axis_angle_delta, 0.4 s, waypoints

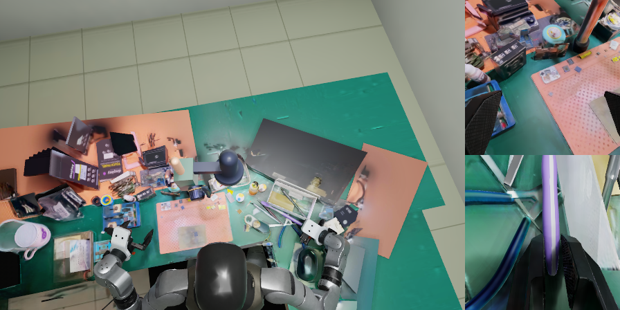R 177 -279 17, 49 54 -69, 83 -54 17, 12. L 164 279 151, 76 -32 -57, -35 -93 7, 82. Camera 78 -13 1127, 32 -2 -95, -2 -100 1

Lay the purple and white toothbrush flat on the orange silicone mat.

right position: -0.1 0.3 -0.2; rotation: 0.05 0.73 0.68 0.6; gripper: 0.0
